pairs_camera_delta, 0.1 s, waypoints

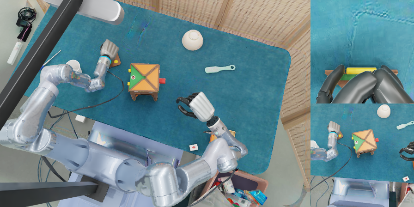R 92 4 1000, -93 5 36, -29 -71 -64, 17, tips -19 92 113, -40 107 143, -39 76 93, -50 75 74, -64 75 60. L -253 -253 1333, -16 21 96, 43 -86 26, 56, tips 14 87 131, 34 130 151, 30 72 85, 43 78 70, 57 75 56. Camera 1224, 0 -30 -95

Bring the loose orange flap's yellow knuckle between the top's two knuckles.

R: position x=+1 y=+0 z=+0 rotation rx=-0.4 ry=+0.0 rz=+0.1 grip=+5 thumb thumb_x=+0 thumb_y=+0 thumb_z=+0 index index_x=+0 index_y=-1 index_z=+0 | L: position x=+5 y=+6 z=+7 rotation rx=-0.7 ry=+1.0 rz=-0.7 grip=+7 thumb thumb_x=+0 thumb_y=+0 thumb_z=+0 index index_x=+0 index_y=+0 index_z=+0 ring ring_x=+0 ring_y=+0 ring_z=+0
